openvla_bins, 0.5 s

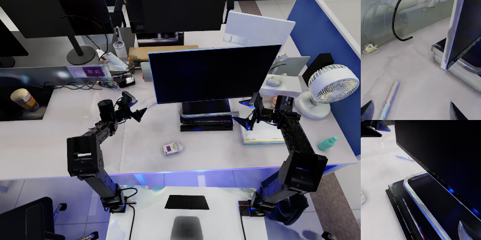R 262 -45 882, -86 -21 47, 44 -77 46, 87. L -202 -74 990, 65 -43 63, 74 54 -39, 69. Camera 957, -1 -52 -85

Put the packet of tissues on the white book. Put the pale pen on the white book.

86 130 145 116 140 92 255 117 133 142 121 126 137 180
